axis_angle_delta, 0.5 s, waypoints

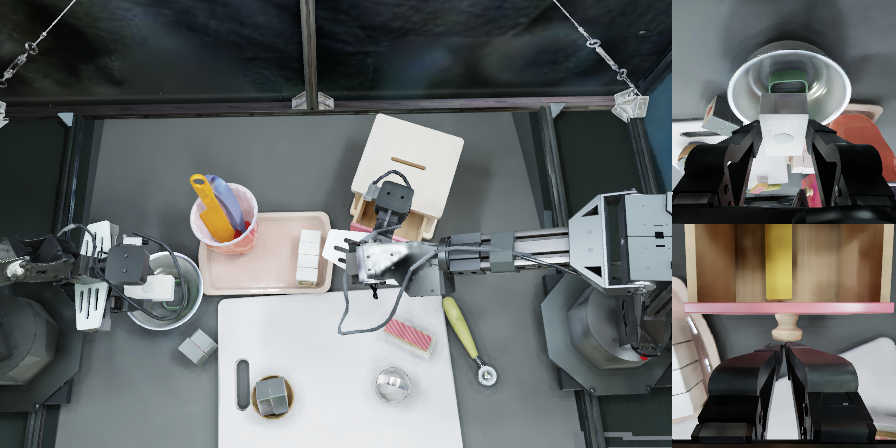R 115 -101 62, 32 -12 -94, -34 -94 0, 0. L 70 254 90, 3 -52 -86, 100 0 3, 36. Camera -170 -17 995, 35 -2 -94, -3 -100 1

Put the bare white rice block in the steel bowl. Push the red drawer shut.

right position: 5.4 -2.3 -0.1; rotation: -0.51 -0.25 -0.82 0.8
left position: 0.3 0.0 -5.5; rotation: 0.63 0.70 0.33 2.1; gripper: 2.0
